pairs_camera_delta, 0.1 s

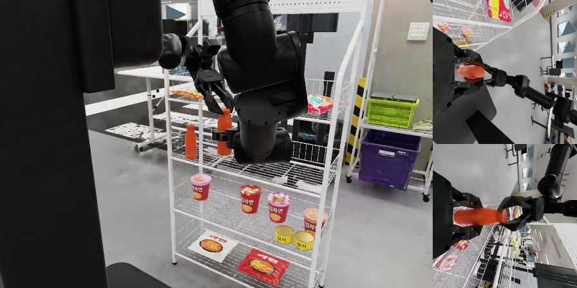R 24 -38 1053, -31 -13 94, 95 -10 30, 43. L 31 -105 1014, 43 80 -42, -84 18 -51, 31. Camera 278, 0 -94 -34

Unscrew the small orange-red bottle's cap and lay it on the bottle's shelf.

R: position x=+0 y=+0 z=+0 rotation rx=-0.1 ry=+0.1 rz=+0.1 grip=-43 | L: position x=+0 y=+0 z=+0 grip=-31
